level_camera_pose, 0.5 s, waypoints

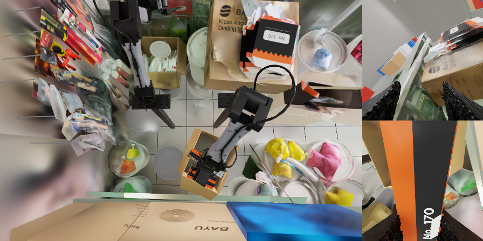R 56 868 -52, -6 100 -6, -53 -8 -84, 39. L -65 671 714, 99 1 11, 8 64 -76, 61. Camera 850, -7 98 18, 100 7 0
R514717237494600494447492416039 L484668429599501511508564424061

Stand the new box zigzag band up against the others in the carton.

R526728237502600505458505409034 L484668429599501511508564424062
